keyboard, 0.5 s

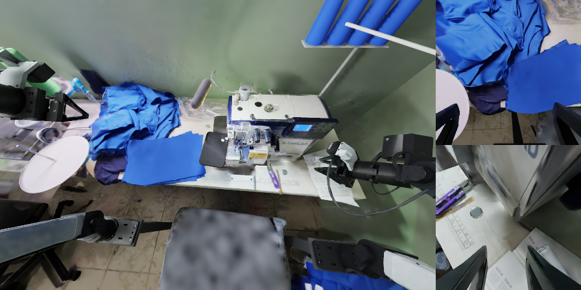R 366 467 180, -45 76 47, 62 -11 78, 42. L -429 252 256, 3 89 46, 100 0 -8, 98. Camera 566, -3 86 51, 100 4 0

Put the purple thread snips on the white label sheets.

R> a67 f18 s14 i3 e18 j1 z5
